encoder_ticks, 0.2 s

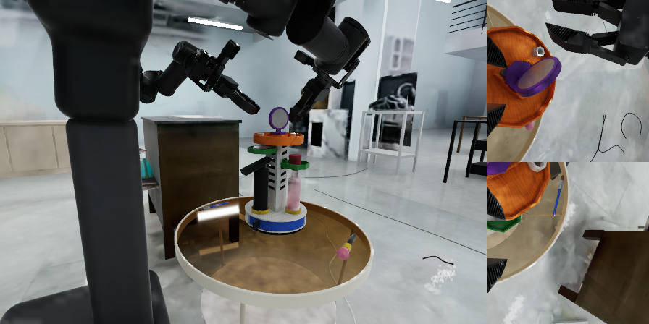R joints -73 -12 69 -38 -12 -9 86, 545 -4 347, -26 57 -78, 89 46 4, 37. L joints -28 42 -38 -139 79 63 40, 389 2 376, 58 -54 -60, -71 -71 -5, 35. Camera -2 -698 377, 44 87 -21, 89 -45 1
1213,1912,2832,1614,1907,1943,3022,37,1734,2525,1614,461,2942,2764,2503,35

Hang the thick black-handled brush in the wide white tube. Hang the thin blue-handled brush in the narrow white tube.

1185,1898,2871,1623,1865,1974,2956,45,1701,2581,1610,460,2887,2770,2347,35
